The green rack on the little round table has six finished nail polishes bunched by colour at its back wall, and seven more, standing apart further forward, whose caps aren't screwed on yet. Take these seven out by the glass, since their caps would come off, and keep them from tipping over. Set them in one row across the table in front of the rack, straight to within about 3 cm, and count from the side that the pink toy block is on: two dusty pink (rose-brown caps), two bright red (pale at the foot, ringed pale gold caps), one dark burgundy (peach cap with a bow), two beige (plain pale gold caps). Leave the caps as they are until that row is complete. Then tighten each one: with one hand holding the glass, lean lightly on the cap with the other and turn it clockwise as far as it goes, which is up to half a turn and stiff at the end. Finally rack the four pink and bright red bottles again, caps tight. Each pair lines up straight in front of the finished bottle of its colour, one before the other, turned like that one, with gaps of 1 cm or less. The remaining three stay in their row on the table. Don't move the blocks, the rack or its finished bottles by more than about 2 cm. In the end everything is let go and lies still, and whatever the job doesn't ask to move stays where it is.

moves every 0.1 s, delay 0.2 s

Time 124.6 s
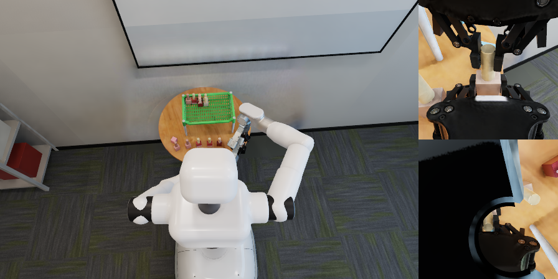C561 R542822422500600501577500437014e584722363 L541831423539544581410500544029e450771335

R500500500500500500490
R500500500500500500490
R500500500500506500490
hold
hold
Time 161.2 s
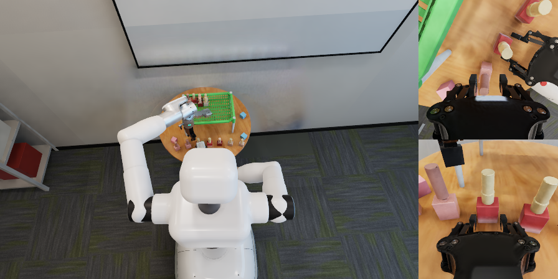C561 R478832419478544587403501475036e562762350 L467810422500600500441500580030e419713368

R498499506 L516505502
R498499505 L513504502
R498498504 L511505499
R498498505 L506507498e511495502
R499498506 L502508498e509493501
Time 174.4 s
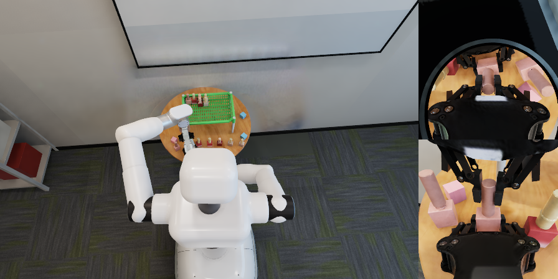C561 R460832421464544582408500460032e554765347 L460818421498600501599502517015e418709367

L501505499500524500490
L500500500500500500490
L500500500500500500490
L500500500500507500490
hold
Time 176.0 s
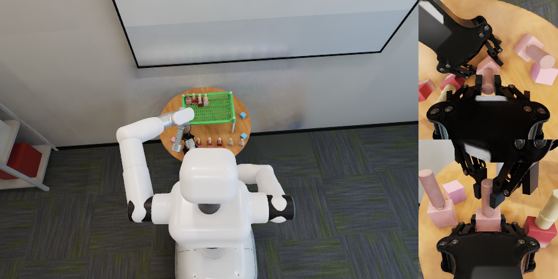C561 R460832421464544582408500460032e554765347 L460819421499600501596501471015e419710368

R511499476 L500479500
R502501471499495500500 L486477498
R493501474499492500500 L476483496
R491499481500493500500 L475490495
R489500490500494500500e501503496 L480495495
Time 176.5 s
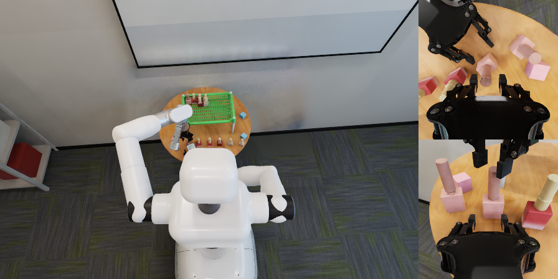C561 R460832412461545580410500456039e559766346 L458812420500600500595500470028e415706366

R487500497501495500500e497503497 L482498495
R489500500500496500500 L484499496
R490500500500496500500 L488499497
R493499502 L490500497
R494499502501498500500 L491500497
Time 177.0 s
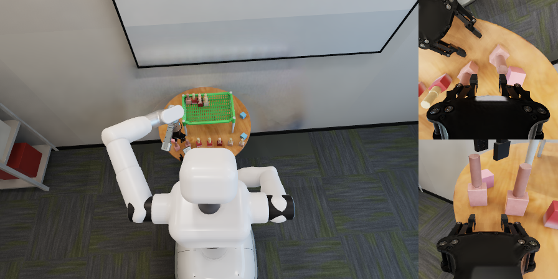C561 R454832407452545576415500447039e559767346 L449810418500600500596500470028e407704363

R494499501500497500500 L491500497
R495499501500497500500 L492499497
R494499502501498500500 L492499497
R496499502 L494500498
R498499502 L497500499500479500500
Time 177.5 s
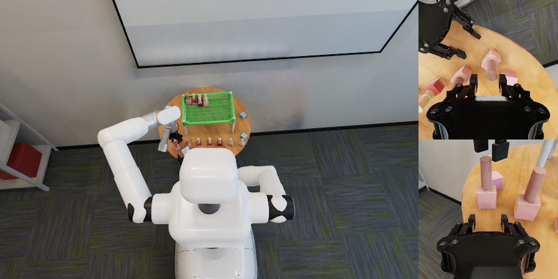C561 R451832406448545573418499443039e558766346 L445810417500600500596500470028e404704362

R500499502 L499500499500458500500
R501499502 L496499500500452502500
R501499502 L497499500499453502500
R501499502e502503496 L499499500499454501500e492509497
Re502503496 L500499500500454500500e490511496
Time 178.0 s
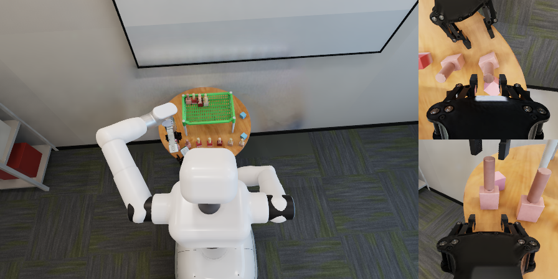C561 R450832406448545573418500442039e557766346 L443810417500600500596500528028e404702361

R502502500 L501502497500453498500
L500502498500453500500
L500501499499453500500
L501501499499453499500
L499501500500453500500
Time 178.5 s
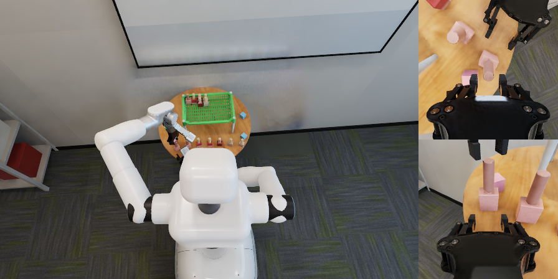C561 R450831407448544573418500442039e557767346 L443810417499600499539501592028e401706360

L499501500500453500500
L500501499500453500500
L500502499500453500500
L500502498500473499500
L500504497499493499500
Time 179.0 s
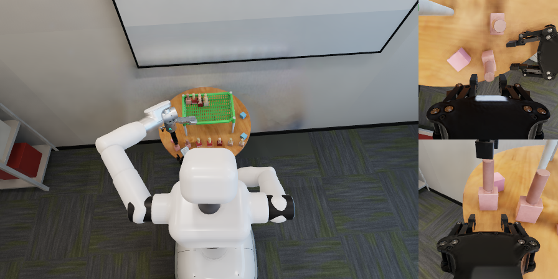C561 R450832407448544573418500442039e557767345 L443809417499600500453500588028e399713359

L499502499
hold
hold
hold
R494500508500499500500 L500506500
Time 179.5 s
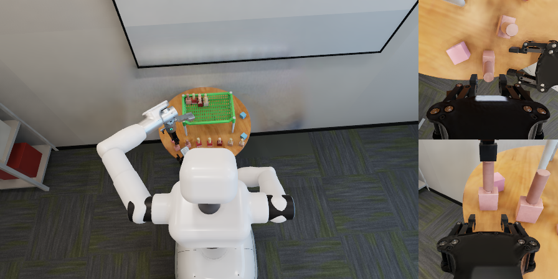C561 R450832407448544573418500442039e557767345 L443810416500600499440501580028e398718358

R489501515 L500510500
R489499518 L501511499
R492498511 L501507500
R494498509 L501506500e503493503
R493498509 L501505501e503491504
R493497509 L497503503
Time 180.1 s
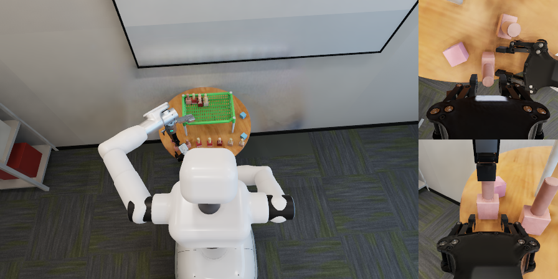C561 R446833412448544573419500442039e552766346 L444814415500600498440501580028e399720358

R494497508 L499503503
R494498507 L500504501
R495498508 L500505500e503493503
R494497507 L500505500e504491503
R496497505 L497501503
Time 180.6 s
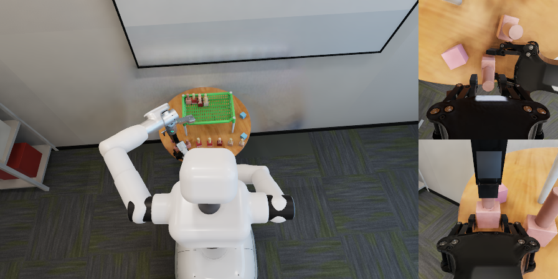C561 R444833415448544573419500442039e549766347 L444816416501600499440501580028e400718359

R497497503 L498499503
R499498502 L500499502
R499498501e501503497
R499498501e501503497
hold
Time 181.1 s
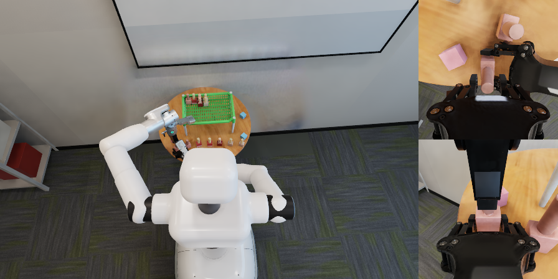C561 R443832417448544573419500441039e547766347 L443817416500600499440501580028e401716360

R499500499500499500461 L500500501500500500472
R499499500500499499461 L500500501500500500472
R500499500500500499469 L500500500500500499484
R500499501500500500469 L500500500500500499487
R499499500500500500469 L499500499500500500487
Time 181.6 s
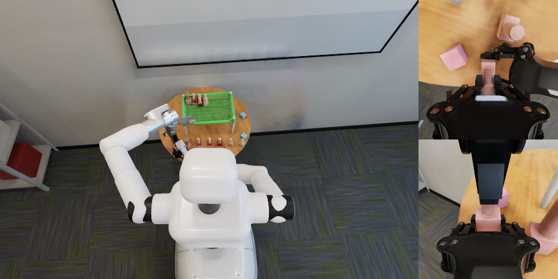C561 R443832417448545572419500441032e547766346 L444817416500600499440501580015e401716360

L500500499500500500487
hold
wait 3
L500503500500504500490
L500507500500509500490
L500507500500517501490
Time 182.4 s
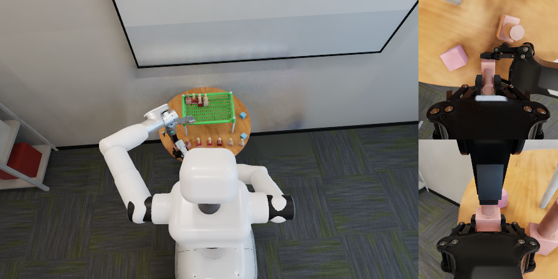C561 R443832417448545573419500441032e547766346 L444817416501600499441501580015e401716360

L499505499500524501490
R498500499 L498501498500526501490
R498500498 L497499498500526501490
R498500499 L497498498500525501490
L499499499500525501490
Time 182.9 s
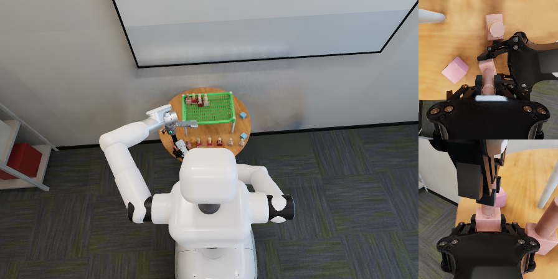C561 R443832417448545573419500442032e547766346 L444817417501600499472501596015e403710361

L500501500501526501490
R502501501 L501503500501526500490
L500503500500525500490
L500504500500525501490
L500504500500525501490e499507500
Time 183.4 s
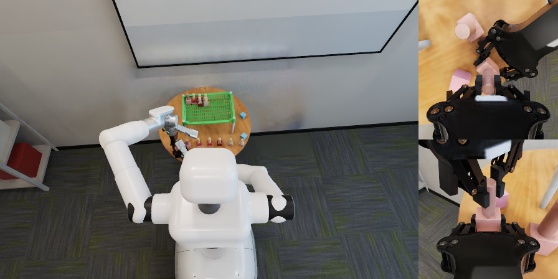C561 R443832417448545573419500441032e547766346 L443818416500600500519500598015e405707362

L499503500500525501490e496508498
L500502499500524499490
L499503499500524500490
L499503499500524500490
L499503499500525501490
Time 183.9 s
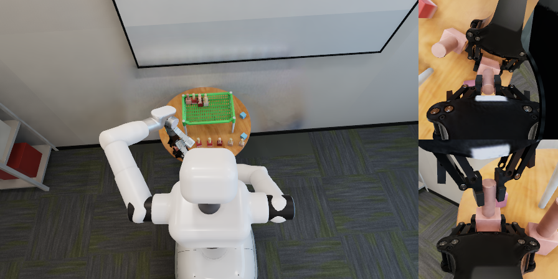C561 R443832417448545573419500442032e547766346 L443818417500600500561500579015e404707362

L499502499500525501490e498507499
L499501499499525500490e496508498
L500502499499524499490
L500504500500524500490
L500505500500525500490
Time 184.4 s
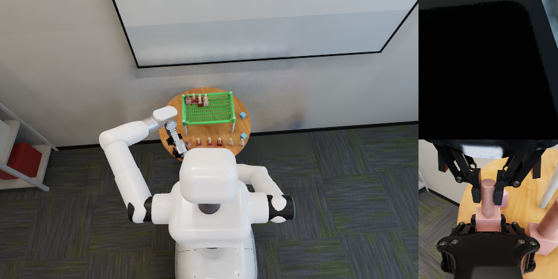C561 R443832417448545573419500441032e547766346 L443818417499600500590500543015e404708362

L499504499500525500490
L500500500500500500490
R499500498 L500500500500500500490
L500500500500507500490
L500500499500503500490
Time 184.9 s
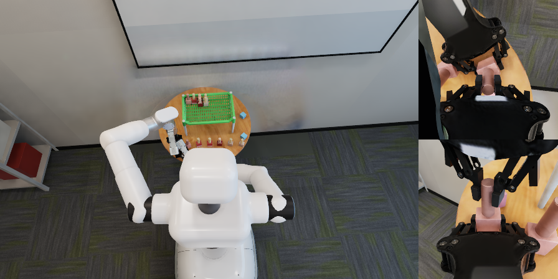C561 R443832417448545573419500442032e547766346 L444818417500600501599499517015e405708362

hold
L500501500500509501490
L500504500500517501490
L500500500500500500490
L500500500500500500490
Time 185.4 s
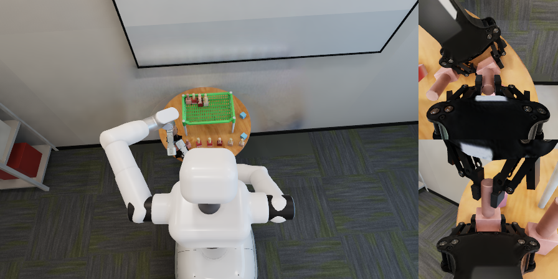C561 R443832417448545573419501442032e547766346 L444818417500600501600500504015e405707362

L500500500500505500490
hold
hold
hold
R499500500500499500514 L500500501500501501515
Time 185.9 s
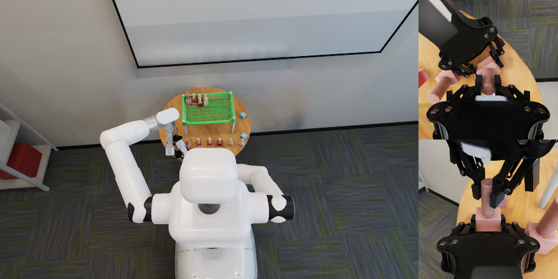C561 R443832417448545573419500442032e548766347 L444818417500600501600500501015e405707362

R499500500500499500507 L500500500500501501515
R502488498 L501486500500500501512
R508478498 L499472500
R508465497 L488463497500502500500e479484487
R509458498499502500500 L477462491501504500500e469484480
R514459501498502499500 L473480492501508499500
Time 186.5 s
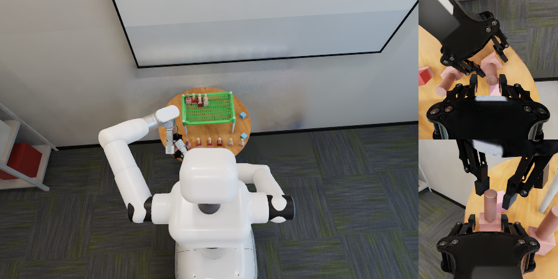C561 R443826414447545572420500440039e551765348 L443812416499600500600501499029e404704361

R520465505497502498500 L474496495500512500500
R520475507498502498500e518495502 L480504495499509500500
R526487508498502498500e521498497 L491503496499503499500
R535498507497503498500 L498501498
R538503507497503498500
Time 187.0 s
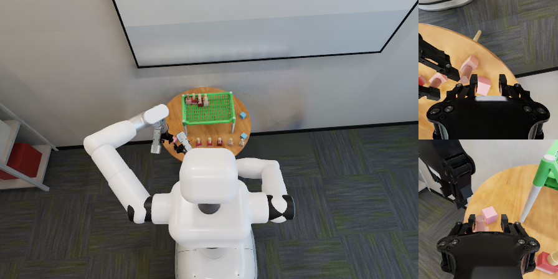C561 R450809414449549571419500442039e562761351 L432805414499600501599501485029e394702355

R538503506498502498500
R536503506498502498500
R533503507498502498500 Le502495501
R524502506 Le502495501
R520502506499502499500 L499499501
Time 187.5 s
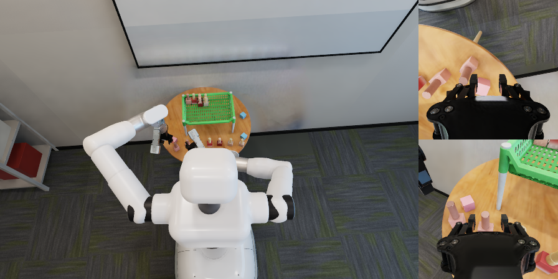C561 R466810416453553570417500444039e575759349 L432806413500600500599500485029e393702354

R518501505
R516501505499501499500
R514502504
R512500504
R511500504499501499500
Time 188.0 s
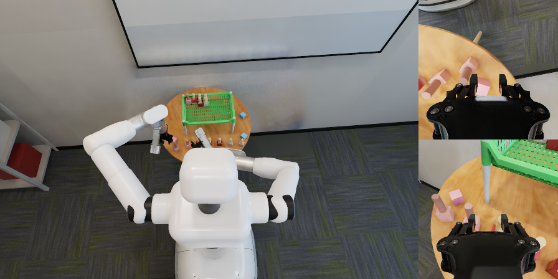C561 R473811417454555570417500445039e580757348 L432806413500600500599500485029e394701354

R511501504
R511500505
R510501504
R507500504e502502496
R504500503
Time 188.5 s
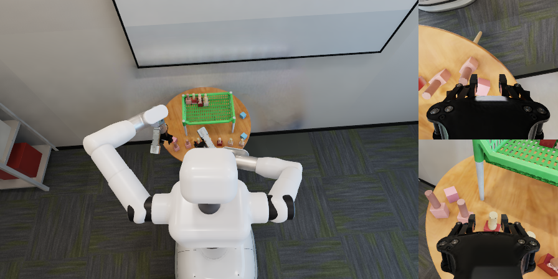C561 R478811417454556569417500445039e584756347 L432806413500600500599500485029e394701355

R503501502
R503502501
R503501502
R503501502
R503501502
R502502501
R502501501
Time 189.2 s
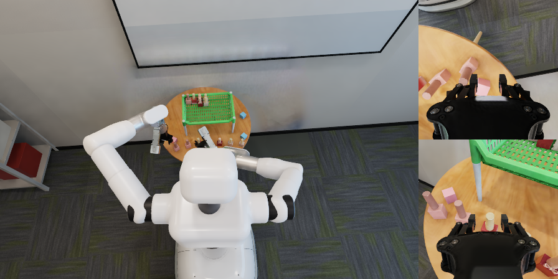C561 R478811418455556569416500445039e584756346 L432806413500600500599500485029e394701355

hold
hold
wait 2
R497505504500501500490
R495509507500501500490
R494508506500500500493
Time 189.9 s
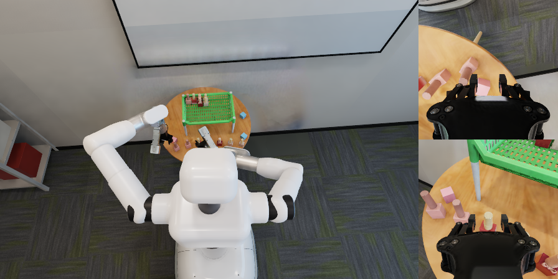C561 R479811419455556570416500446038e584756346 L432806413500600500599500485029e394701355

R496507505
R496506504
R496506504
R496505504
R496505504500501500500
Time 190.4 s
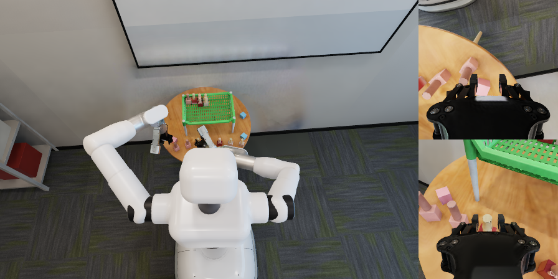C561 R477815422456556570416500446029e581758347 L432806413500600500599500485029e394701355

R496505504
R497503501
R499502500
hold
hold
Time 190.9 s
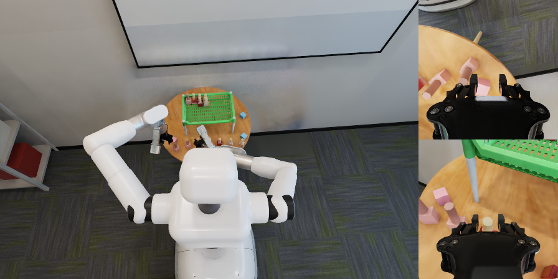C561 R476817423456556570415500447029e578758348 L432806413500600500599500485029e394701355

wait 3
R500501499500500500471
R500500499500500500471
R500500500500500500483
R500500500500500500486
R500500500500500500486
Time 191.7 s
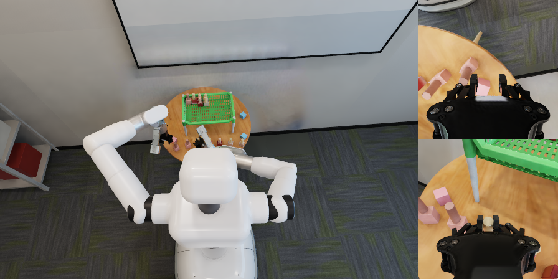C561 R476817423456556570415500447015e578758348 L432806413500600500599500485029e394701355

R500500500500500500486
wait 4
R500486500
R500471500
R500451503501502500490
R500441504501503500490
R497436504
R499436505502502502490
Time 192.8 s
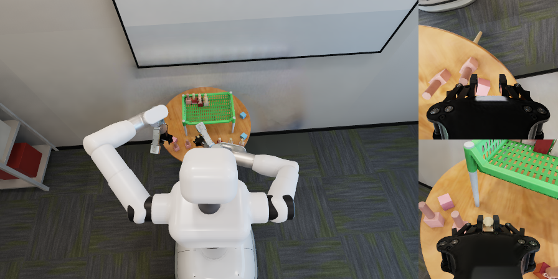C561 R476806422459558570414501449015e580756349 L432806413500600500599500485029e394701355

R498440516502504501490e492493510
R496444525502505501490e483493514
R493462533501506502490
R494481538501506501490
R495492538501506500490
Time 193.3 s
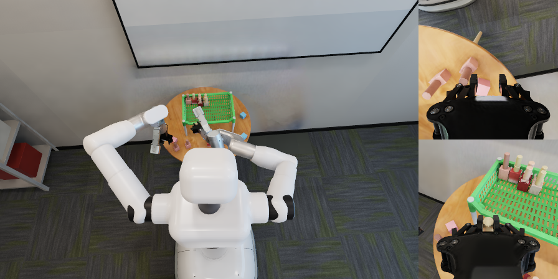C561 R475779428462557573411500454015e577751354 L432806413500600500599500485029e394701355

R497493523501503500490
R497496524501503501490
R496500532500504501490
R496501537500504500490
R497503537
